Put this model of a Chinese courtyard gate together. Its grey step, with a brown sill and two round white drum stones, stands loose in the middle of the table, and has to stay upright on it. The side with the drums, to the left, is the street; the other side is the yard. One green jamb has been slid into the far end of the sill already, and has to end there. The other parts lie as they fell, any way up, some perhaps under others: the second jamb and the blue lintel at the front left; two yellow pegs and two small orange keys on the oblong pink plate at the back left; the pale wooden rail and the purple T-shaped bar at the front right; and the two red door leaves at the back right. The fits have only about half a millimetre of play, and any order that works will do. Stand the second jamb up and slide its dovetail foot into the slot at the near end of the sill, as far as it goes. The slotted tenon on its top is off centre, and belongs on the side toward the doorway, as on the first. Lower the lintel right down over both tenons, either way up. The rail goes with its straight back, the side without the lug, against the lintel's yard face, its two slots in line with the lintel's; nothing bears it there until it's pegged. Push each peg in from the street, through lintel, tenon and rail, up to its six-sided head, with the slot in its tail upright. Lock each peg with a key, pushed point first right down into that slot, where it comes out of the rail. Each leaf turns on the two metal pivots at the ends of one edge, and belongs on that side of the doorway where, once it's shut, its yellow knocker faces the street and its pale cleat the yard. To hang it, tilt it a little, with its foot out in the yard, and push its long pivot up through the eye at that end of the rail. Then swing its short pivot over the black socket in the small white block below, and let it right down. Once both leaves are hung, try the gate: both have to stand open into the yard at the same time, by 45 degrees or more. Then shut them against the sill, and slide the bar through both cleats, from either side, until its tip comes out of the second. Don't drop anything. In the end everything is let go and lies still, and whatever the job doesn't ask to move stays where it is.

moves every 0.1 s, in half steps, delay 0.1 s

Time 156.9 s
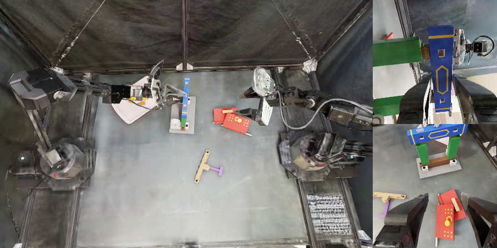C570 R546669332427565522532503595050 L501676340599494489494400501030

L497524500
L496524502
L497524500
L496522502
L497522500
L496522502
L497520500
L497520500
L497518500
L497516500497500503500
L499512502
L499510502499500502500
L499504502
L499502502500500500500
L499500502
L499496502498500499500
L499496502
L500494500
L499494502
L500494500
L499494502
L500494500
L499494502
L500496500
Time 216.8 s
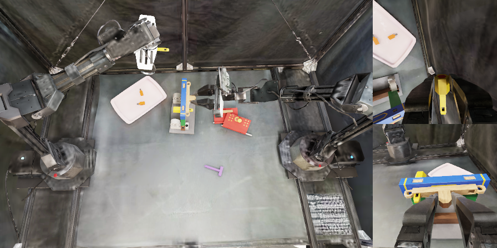C570 R507677342404528507509505599019 L474652373485586549506451587022

L504578467467496508490
L503568471472498508490
L502568467469496508490
L504572459465496507490
L502560467471496507490
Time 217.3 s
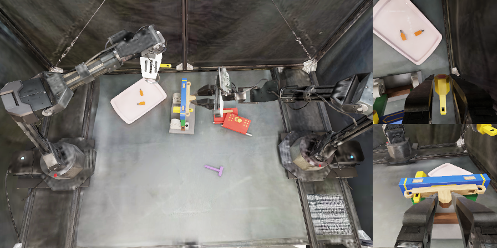C570 R507677342404528507509505599019 L476664365483595527504473596022

L501556464471496507490
L501554464471496507490
L502552467474498506490
L509544474479498506490
L514538480485498506490
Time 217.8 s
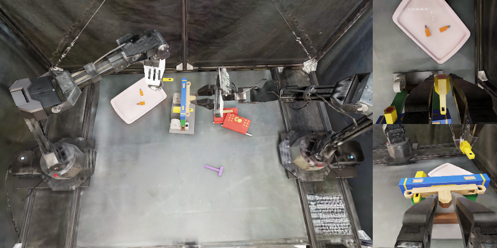C570 R507677342404528507509505599019 L477673357481598507503493600022

L516532485488500505490
L516524490492500504490
L515518492495500503490
L517516496
L518514497
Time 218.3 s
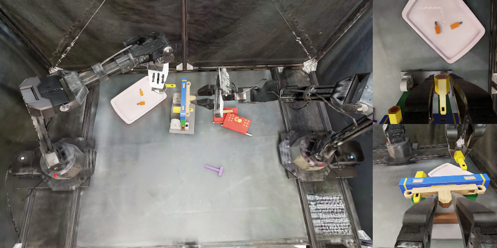C570 R507677342404528507509505599019 L479676355480598500502500600022

L520516498
L524514497
L518512497
L513510498
L508508499
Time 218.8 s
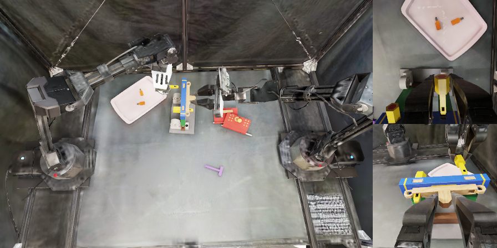C570 R507677342404528507509505599019 L481677355480598500502501600022

L507508501
L507508501
L506508500
L504506498
L503504500
hold
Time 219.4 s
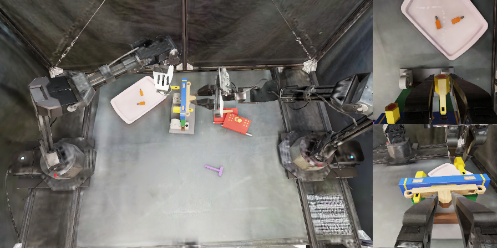C570 R507677342404528507509505599019 L482678355479598500502500600022

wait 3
L502500501
L503498500498500499490
L504500501
L505500504497502497490
L507500501
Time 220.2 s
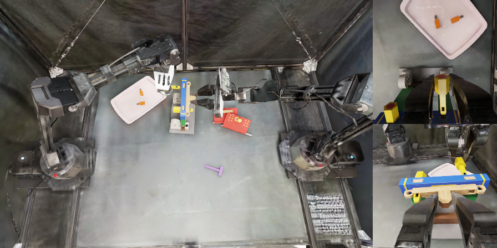C570 R507677342404528507509505599019 L483678355479598500502500600022

L508498499
L508500499
L507500501
L508500499
L510500498
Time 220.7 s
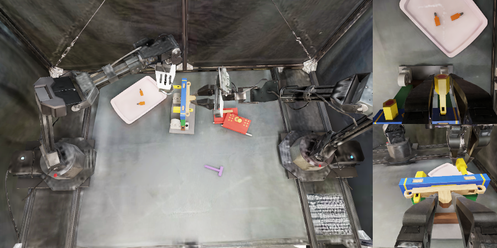C570 R507677342404528507509505599019 L484678355480598500502501600022

L508500496
L510500498
L510498498
L507500498
hold
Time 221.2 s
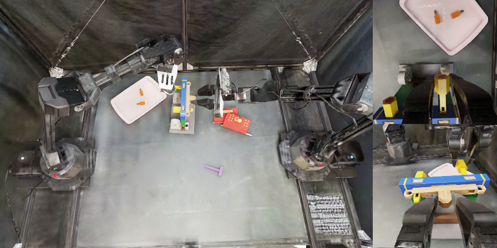C570 R507677342404528507509505599019 L486678355479598499503501600022

hold
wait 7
L506498500500500500507
L507498501
L510500498
L513500498
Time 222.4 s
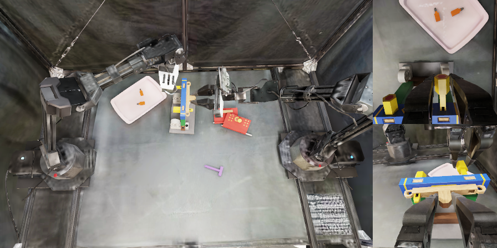C570 R507677342404528507509505599019 L487678355480598499503501600023

L511500496
L513500498
L514500496
L511500496
L514500496499502502500
